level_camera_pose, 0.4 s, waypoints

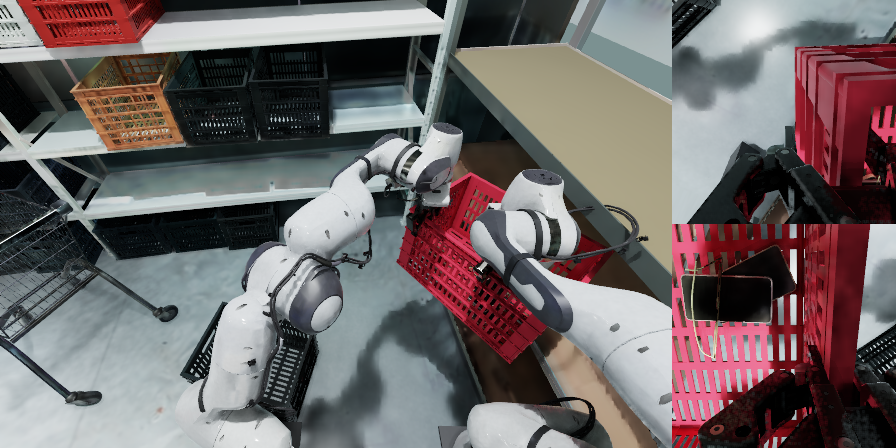R 388 722 480, 0 100 1, -79 0 -61, 15. L 252 723 654, 1 100 0, 79 0 61, 52. Camera 1607, -1 73 68, 100 1 0
R597681370500600501421500439015 L563681414501600500579500561052

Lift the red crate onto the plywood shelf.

R598681370500600500420500440000 L561667413510599511578485561053
